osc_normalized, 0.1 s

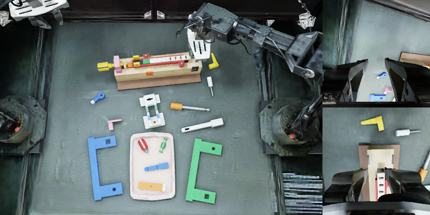R 241 -133 118, -1 -1 -100, -100 -10 1, 29. L 274 298 228, 9 -6 -99, 27 -96 8, 29. Camera -180 -17 993, 25 -1 -97, 1 -100 1

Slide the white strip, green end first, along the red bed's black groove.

[0.005, -0.007, -0.005, 0.003, -0.006, 0.000, 0.05, 0.000, 0.000, 0.000, 0.000, 0.000, 0.000, 0.03]
